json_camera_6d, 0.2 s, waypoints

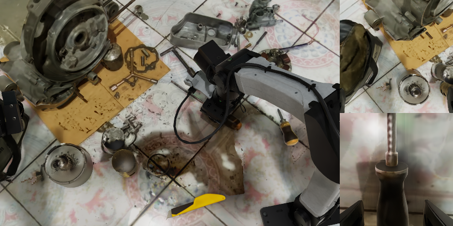R 131 -7 882, -1 33 94, 60 -75 27, 57. L -316 0 580, -9 -15 99, 99 -16 6, 98. Camera 862, 0 -33 -94
{"right": {"position": [0.131, -0.007, 0.882], "rotation": [-0.801, -0.568, 0.191, 0.599, -0.753, 0.272], "gripper": 0.057}, "left": {"position": [-0.316, 0.000, 0.580], "rotation": [-0.148, -0.976, -0.157, 0.985, -0.159, 0.062], "gripper": 0.098}}

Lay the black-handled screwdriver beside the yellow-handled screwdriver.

{"right": {"position": [0.137, 0.005, 0.894], "rotation": [-0.789, -0.574, 0.218, 0.614, -0.740, 0.275], "gripper": 0.058}, "left": {"position": [-0.316, 0.000, 0.580], "rotation": [-0.147, -0.976, -0.158, 0.985, -0.159, 0.062], "gripper": 0.098}}
